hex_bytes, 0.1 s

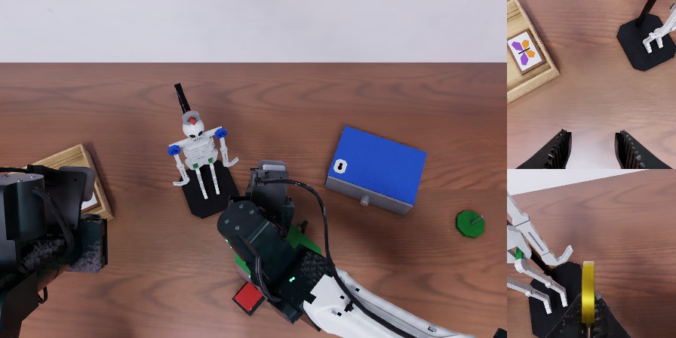R -10 637 280, -14 46 88, 98 22 4, 4. L -241 550 183, 3 82 57, 100 0 -6, 23. Camera 803, -1 90 44, 100 1 0

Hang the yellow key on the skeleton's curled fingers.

7B46D18368C37CF7FBFFF800800800800800800C40
